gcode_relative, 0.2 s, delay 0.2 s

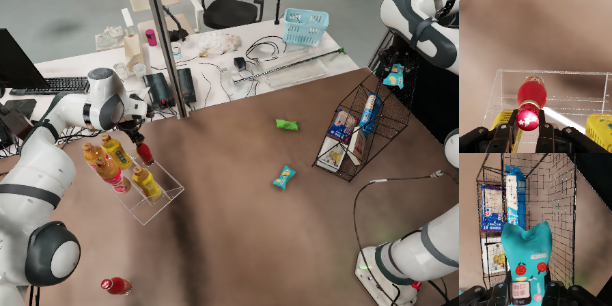R 524 -716 460, -22 -19 -96, -70 -65 29, 36. L 712 235 220, 0 2 -100, -86 -51 -1, 27. Camera 52 55 1047, 50 -17 -85, -31 -95 0

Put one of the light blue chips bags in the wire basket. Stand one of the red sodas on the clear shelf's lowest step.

T1 G91 G1 X-0.3 Y-0.4 Z-0.1 A-0.2 B0.2 C0.1 S0.0
T2 G91 G1 X-0.3 Y0.2 Z-0.9 A0.0 B0.0 C0.2 S0.1
